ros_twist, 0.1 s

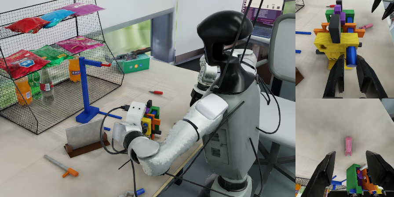R 171 -157 62, 21 16 -96, -61 79 0, 54. L 247 69 88, 16 -85 -50, -98 -20 2, 17. Camera -261 819 710, 48 -73 -49, -84 -55 0

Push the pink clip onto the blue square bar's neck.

right_twist: {linear: {x: 0.020, y: 0.022, z: -0.085}, angular: {x: 0.07, y: 0.06, z: 0.07}}
right_gripper: {position: 0.033}
left_twist: {linear: {x: 0.000, y: 0.000, z: 0.000}, angular: {x: 0.00, y: 0.00, z: 0.00}}
left_gripper: {position: 0.000}
